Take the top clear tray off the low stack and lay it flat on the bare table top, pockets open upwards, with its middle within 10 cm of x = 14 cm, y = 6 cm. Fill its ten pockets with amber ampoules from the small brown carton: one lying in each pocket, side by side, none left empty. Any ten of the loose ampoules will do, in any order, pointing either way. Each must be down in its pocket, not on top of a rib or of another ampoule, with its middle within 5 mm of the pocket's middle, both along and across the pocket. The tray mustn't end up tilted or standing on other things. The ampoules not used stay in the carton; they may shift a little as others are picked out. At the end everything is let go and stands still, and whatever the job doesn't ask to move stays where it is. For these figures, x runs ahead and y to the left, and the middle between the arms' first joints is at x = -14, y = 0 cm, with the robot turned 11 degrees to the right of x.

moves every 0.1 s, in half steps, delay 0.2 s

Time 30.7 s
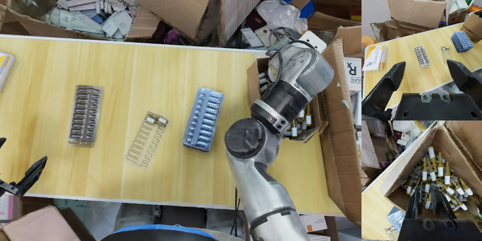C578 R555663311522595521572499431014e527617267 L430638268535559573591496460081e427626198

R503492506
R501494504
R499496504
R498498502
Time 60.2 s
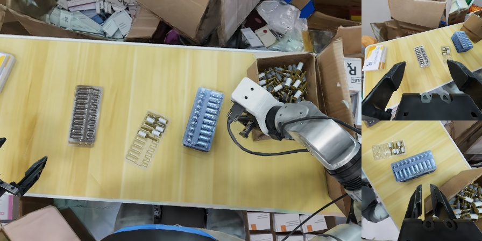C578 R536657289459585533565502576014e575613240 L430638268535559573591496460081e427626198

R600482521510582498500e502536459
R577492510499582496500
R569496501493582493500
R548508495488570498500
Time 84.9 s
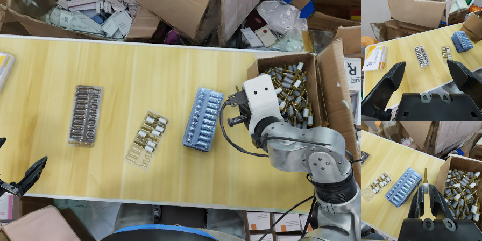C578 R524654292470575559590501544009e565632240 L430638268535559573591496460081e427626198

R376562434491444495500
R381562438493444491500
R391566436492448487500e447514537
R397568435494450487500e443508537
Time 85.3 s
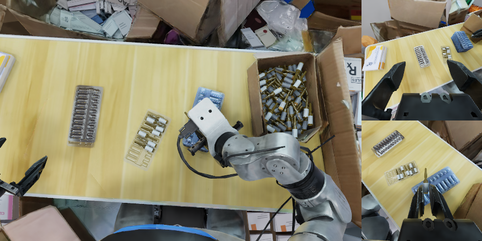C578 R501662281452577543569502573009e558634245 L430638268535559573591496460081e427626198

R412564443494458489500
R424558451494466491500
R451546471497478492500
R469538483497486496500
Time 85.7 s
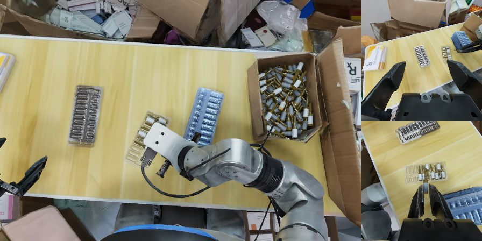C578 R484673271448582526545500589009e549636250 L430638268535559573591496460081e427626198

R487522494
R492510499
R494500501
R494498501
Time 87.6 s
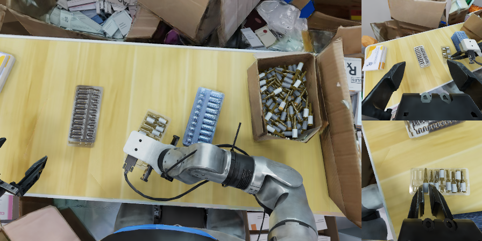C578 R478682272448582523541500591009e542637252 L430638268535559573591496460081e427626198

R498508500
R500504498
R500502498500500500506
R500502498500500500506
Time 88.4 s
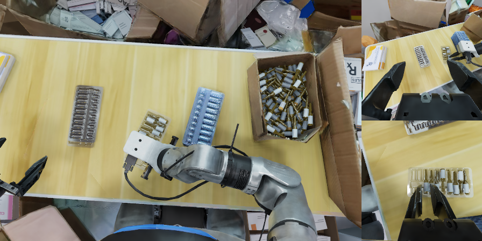C578 R478683272448582523541500591014e542637252 L430638268535559573591496460081e427626198

R506488499
R512474500500502502500
R536456513501510508500
R558446521504516514500
R586434535507528519500
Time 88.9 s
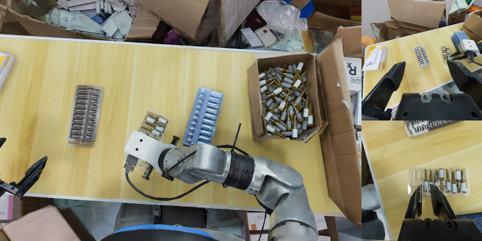C578 R481679273447581525543500590014e548636250 L430638268535559573591496460081e427626198

R600424543512536522500
R609416552514548522500
R611410560515554518500e565482439
R613412563512564512500e541490449
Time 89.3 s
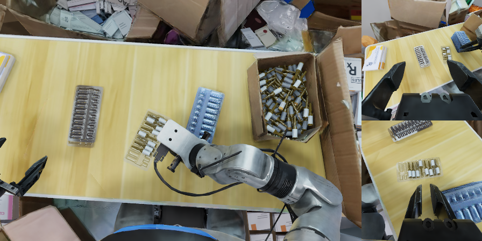C578 R498670279447576539560501580014e559633244 L430638268535559573591496460081e427626198

R624418570511572506500
R633436570509578503500
R633450570508580501500
R630468569506584499500
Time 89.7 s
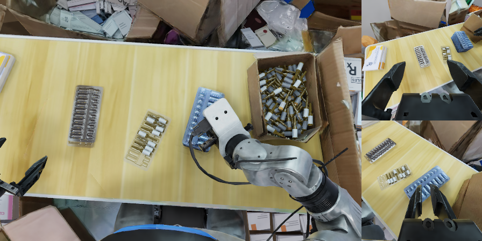C578 R521656291468569565590500544014e567631237 L430638268535559573591496460081e427626198

R630482567504586497500
R624498555493586495500
R619504546487586494500
R609512534479582495500e472506543
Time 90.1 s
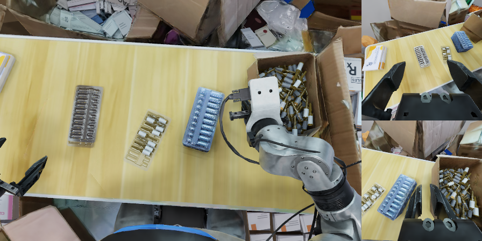C578 R539654300500569573600497503014e566631237 L430638268535559573591496460081e427626198

R600520521473580498500e469502545
R585526511472568502500
R576526506474560502500
R553530504480542503500
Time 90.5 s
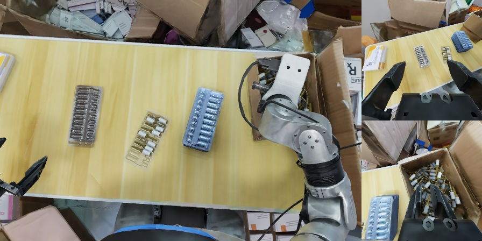C578 R554656305531577555591493459014e562632244 L430638268535559573591496460081e427626198

R537528506488528502500
R523516504494514499500
R515502506500506498500
R507494505
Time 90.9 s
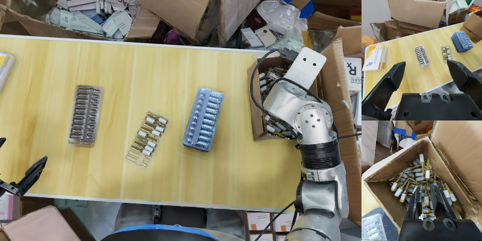C578 R561662305539583540581489443014e560631247 L430638268535559573591496460081e427626198

R505492505
R507492505
R507492505
R505494505
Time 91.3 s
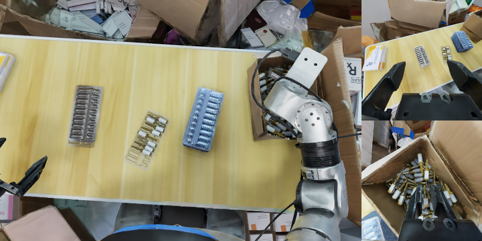C578 R561662305539583540581489443014e560631247 L430638268535559573591496460081e427626198

R505496503
hold
hold
hold
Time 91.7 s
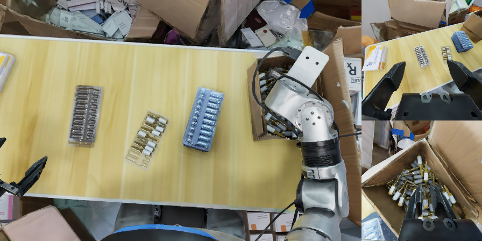C578 R562661306540582540581489443014e560631248 L430638268535559573591496460081e427626198

hold
R505506503500502500500
R507514507500504500500
R512520510
R512526510500504500500
R508526511
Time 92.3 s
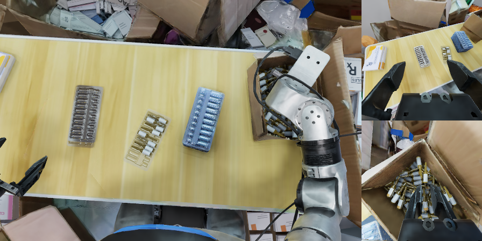C578 R563663307541582540580489441014e560631248 L430638268535559573591496460081e427626198

R507522509
R503516508
R501512506
R499506504
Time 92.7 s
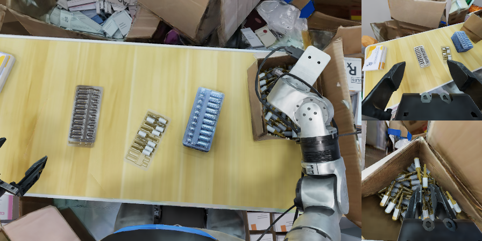C578 R565667309541582539579489440014e559630249 L430638268535559573591496460081e427626198

R496504501
R496502501500500500492
R496502501500500502492
R494502501
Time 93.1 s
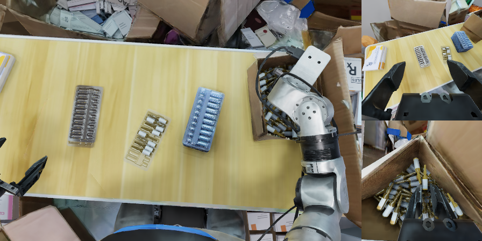C578 R566667309542582539579489440009e559630249 L430638268535559573591496460081e427626198

R496502501
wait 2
R493488497500496500500
R490474498502492500500
R473458496508474497500
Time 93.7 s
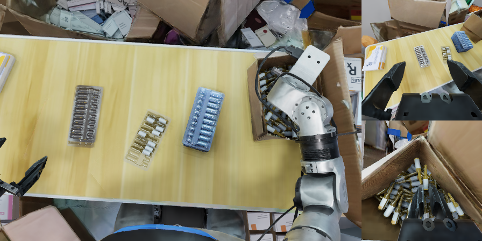C578 R565667309541582540579489440009e560630248 L430638268535559573591496460081e427626198

R465448495512462496500
R444446491515444496500
R425448487518432497500e516506471
R407458476518422499500e513510470
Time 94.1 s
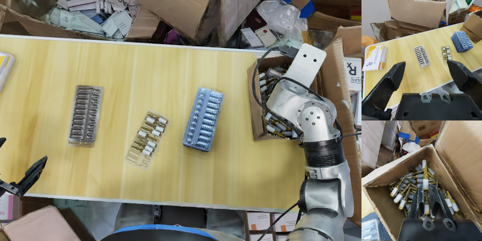C578 R558659308531578554592491461009e562630246 L430638268535559573591496460081e427626198

R396462470518420501500
R386474455512420502500
R376486443507420503500
R367510430498422502500
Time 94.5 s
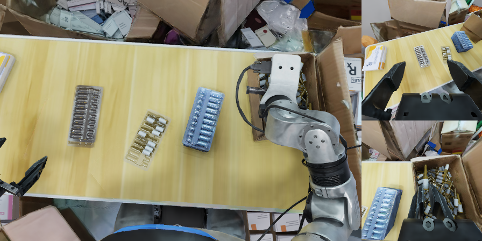C578 R539653303500572569600494506009e563632242 L430638268535559573591496460081e427626198

R366528420494424501500
R372544417490428498500
R379554416489432496500
R383562415487436492500e474512514
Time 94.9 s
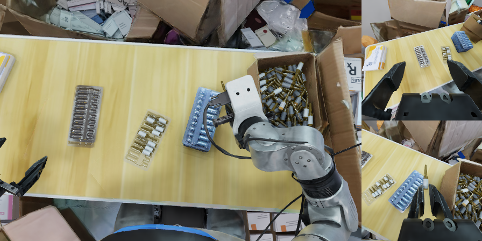C578 R519655292471573562589497545009e562633242 L430638268535559573591496460081e427626198

R385564415489436492500e469508523
R387566412487438492500
R391568410486440490500
R409562423490450489500
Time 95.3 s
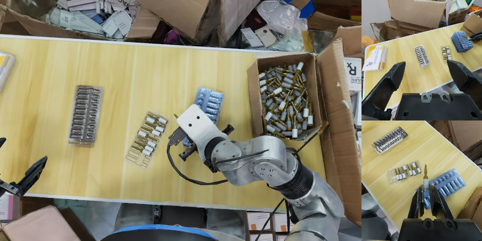C578 R495666277452578539562499579009e554636246 L430638268535559573591496460081e427626198

R427558435492458489500
R452548455495472493500
R467540473495484497500
R486524486498494498500
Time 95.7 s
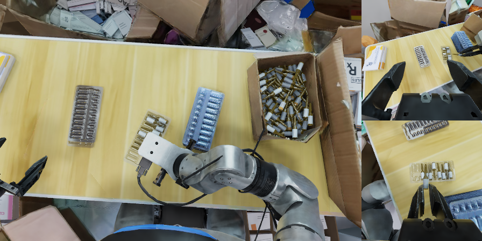C578 R484674268448582525543500590009e548637249 L430638268535559573591496460081e427626198

R491512493
R495502495
R495500495
R495500497
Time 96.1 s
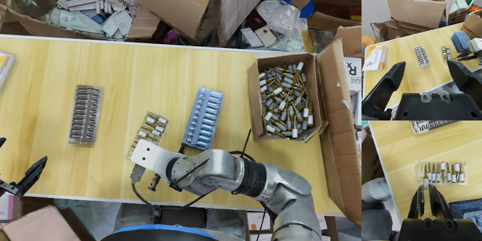C578 R483677267449583523541500591009e546638249 L430638268535559573591496460081e427626198

R495500497
R497500496
hold
hold
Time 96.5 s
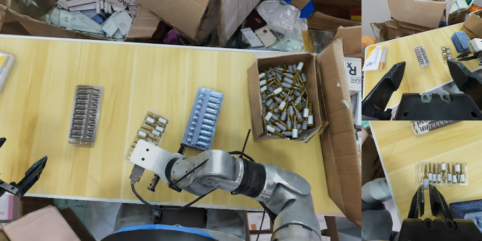C578 R482677266448582523540500591009e545638249 L430638268535559573591496460081e427626198

hold
R492504501
R485508504
R481518509
R484526513
R490528512
R493526509
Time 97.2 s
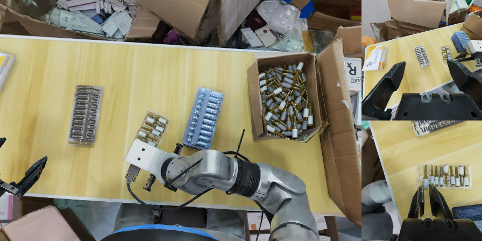C578 R479679267448583522541501591009e544638250 L430638268535559573591496460081e427626198

R495518507
R497512507
R499504504
R499500504
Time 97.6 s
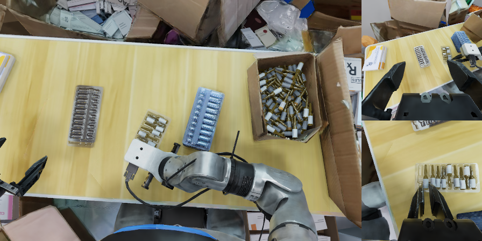C578 R478683267448583522541501591009e543639250 L430638268535559573591496460081e427626198

R501500504502498500506
R501500504502498500506
R501498504502498500505
R503500506
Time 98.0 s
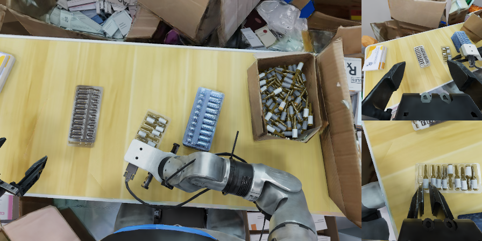C578 R478683267448582522540501592014e543638250 L430638268535559573591496460081e427626198

R503500504
hold
R507488503500502500500
R511476506500504500500
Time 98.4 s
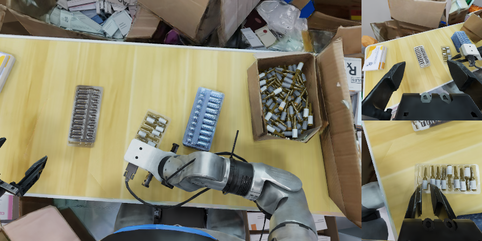C578 R478683268448583523540500592014e543638250 L430638268535559573591496460081e427626198

R529458520500514502500
R543446530501522506500
R570438548503534508500
R586436559503542508500
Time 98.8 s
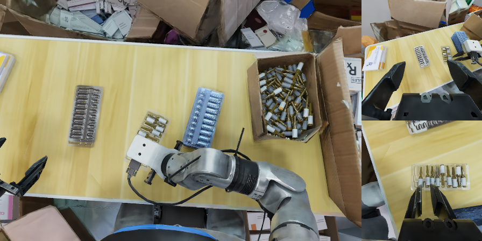C578 R483678271450582527546499589014e546637249 L430638268535559573591496460081e427626198

R598432570505548507500
R603432573507552509500
R609434574507554507500
R613436573507556507500
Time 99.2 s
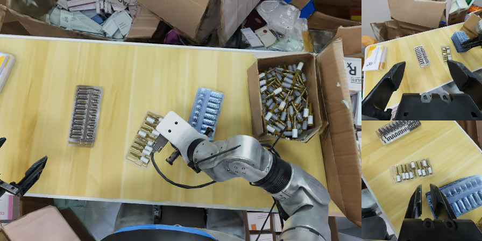C578 R500668283458580543569497573014e555635247 L430638268535559573591496460081e427626198

R617440573507556505500
R623448572505560503500
R629456571502564502500
R629462571502568500500
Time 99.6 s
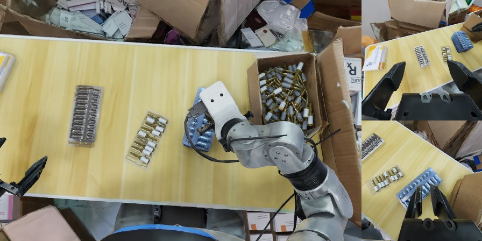C578 R520658296474577559589495546014e561631245 L430638268535559573591496460081e427626198

R634474568500572498500
R638484563498576498500
R634500554491578497500
R627510547488580498500
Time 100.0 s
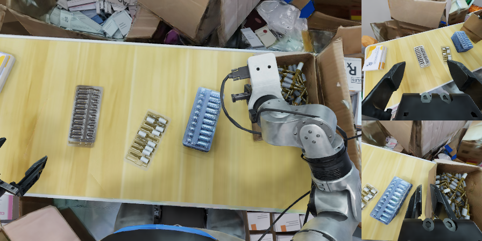C578 R542654307501577564599492507014e564627247 L430638268535559573591496460081e427626198

R607524534486570500500
R589534524488560500500
R565534516492540499500e481500519
R543530514496526499500
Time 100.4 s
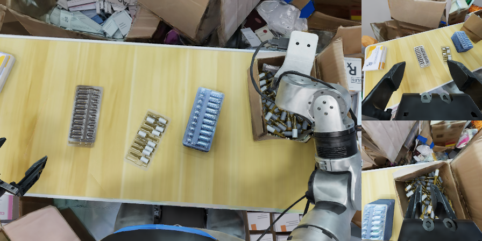C578 R559658314526582552594491468014e562625251 L430638268535559573591496460081e427626198

R524516508500512500500
R515500506502506498500
R505492505
R505492503
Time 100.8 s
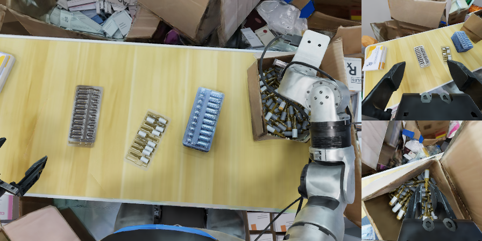C578 R564662315532583546590489458014e560625253 L430638268535559573591496460081e427626198

R503492506
R503492506
R503494504
R502496502
R502496502
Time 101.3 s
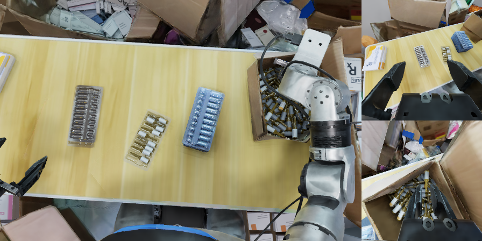C578 R564662315532583547590489458014e560625253 L430638268535559573591496460081e427626198

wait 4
R503506504
R507514509500502500500
R512522512
R514530512
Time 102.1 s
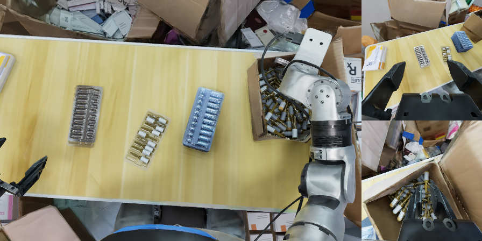C578 R565662317532582547590490457014e560624254 L430638268535559573591496460081e427626198

R510528511
R507526509
R503520506
R501516504
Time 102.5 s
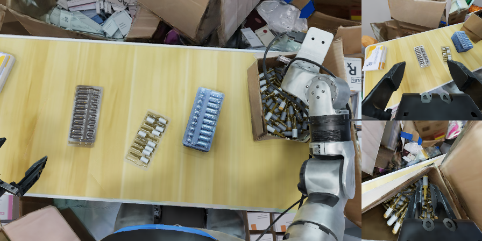C578 R568666319533582547589489456014e559624255 L430638268535559573591496460081e427626198

R498512502
R496508501
R496506501498500500492
R496504501498500500492
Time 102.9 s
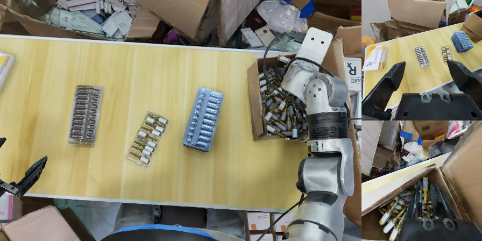C578 R568667319533582547589489456012e558623256 L430638268535559573591496460081e427626198

R496504499
R496504499
R496504499
R496504499
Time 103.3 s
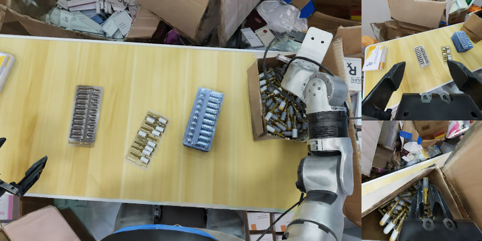C578 R568667319533582546589489456009e558623256 L430638268535559573591496460081e427626198

R493490497500496500500
R489476494500494500500
R465456485506478501500
R450442478510466500500
R414436467515444504500
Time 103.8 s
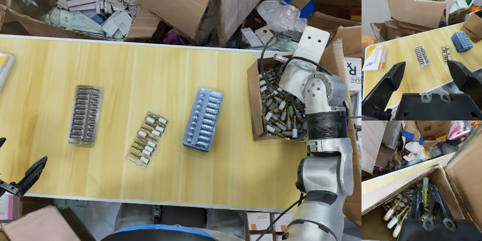C578 R565664319531582548591489460009e559624254 L430638268535559573591496460081e427626198

R387436461517430505500
R370452448513422506500
R361466439511422506500
R359490429505426507500
